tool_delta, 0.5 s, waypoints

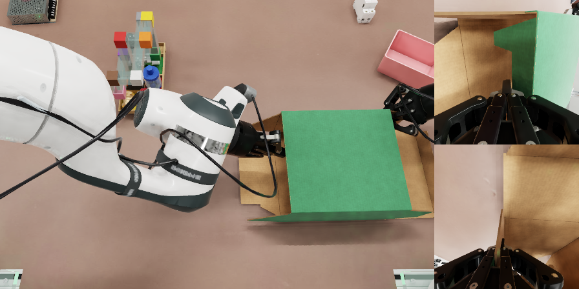R 392 756 392, -64 76 3, 5 8 -100, 4. L 150 735 298, 78 63 2, 63 -78 -4, 0. Camera 834, 1 92 40, 100 -1 0

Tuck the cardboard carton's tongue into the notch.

R502500500500501500496 L504505498499501500501
